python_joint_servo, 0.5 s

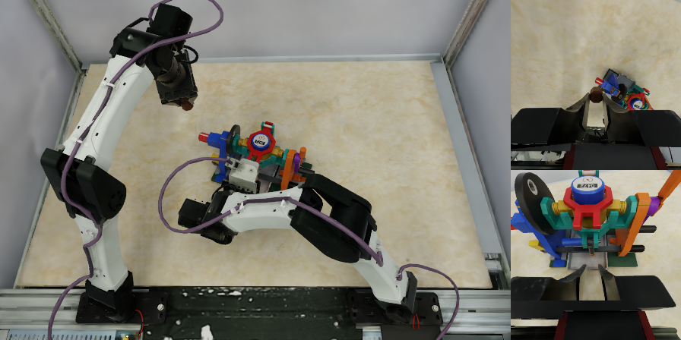R joints 71 123 83 -48 72 88, 276 14 67, 88 -32 -35, -34 -94 0, 24. L joints -21 114 125 -74 -11 -31, 419 158 239, 49 1 -87, 19 -98 9, 26. Camera -167 -35 953, 49 4 -87, 1 -100 -4
right.servo_j([1.232, 2.147, 1.448, -0.832, 1.249, 1.532])
right.gripper.move(0.024)
left.servo_j([-0.369, 1.986, 2.189, -1.298, -0.189, -0.546])
left.gripper.move(0.026)

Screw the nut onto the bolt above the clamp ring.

right.servo_j([1.238, 2.173, 1.416, -0.785, 1.309, 1.530])
left.gripper.move(0.000)
